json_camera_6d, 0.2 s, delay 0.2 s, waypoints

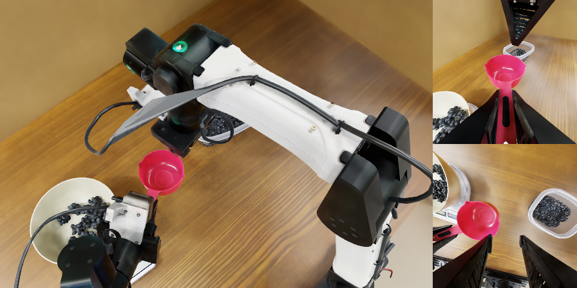R -63 -5 624, -14 41 90, 55 -72 41, 40. L -125 112 611, 22 -62 76, 96 25 -8, 19. Camera 745, 0 -43 -90
{"right": {"position": [-0.063, -0.005, 0.624], "rotation": [-0.820, -0.559, 0.123, 0.555, -0.723, 0.411], "gripper": 0.040}, "left": {"position": [-0.125, 0.112, 0.611], "rotation": [0.145, -0.746, -0.650, 0.964, 0.255, -0.077], "gripper": 0.019}}

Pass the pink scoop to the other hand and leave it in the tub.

{"right": {"position": [-0.065, -0.001, 0.612], "rotation": [-0.843, -0.531, 0.088, 0.513, -0.744, 0.427], "gripper": 0.040}, "left": {"position": [-0.117, 0.111, 0.609], "rotation": [0.106, -0.747, -0.656, 0.957, 0.255, -0.137], "gripper": 0.000}}
